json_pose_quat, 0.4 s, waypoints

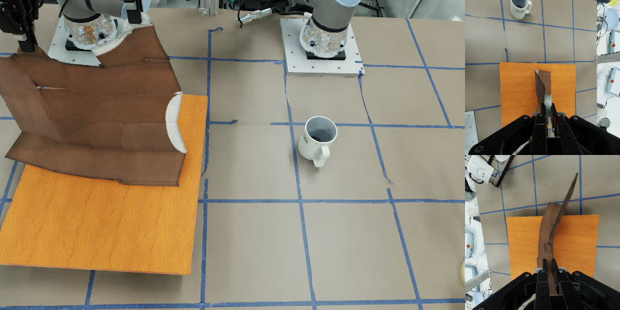R 397 -316 352, 32 -2 -95, -94 6 -32, 11. L 382 -122 410, 35 4 -94, 94 -6 34, 11. Camera 869 5 799, -49 7 -87, 2 100 7
{"right": {"position": [0.397, -0.316, 0.352], "rotation": [0.111, -0.676, 0.718, -0.120], "gripper": 0.011}, "left": {"position": [0.382, -0.122, 0.410], "rotation": [0.107, 0.716, 0.676, 0.141], "gripper": 0.011}}

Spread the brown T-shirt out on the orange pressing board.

{"right": {"position": [0.396, -0.317, 0.350], "rotation": [0.110, -0.677, 0.718, -0.120], "gripper": 0.000}, "left": {"position": [0.380, -0.121, 0.409], "rotation": [0.108, 0.716, 0.675, 0.141], "gripper": 0.000}}
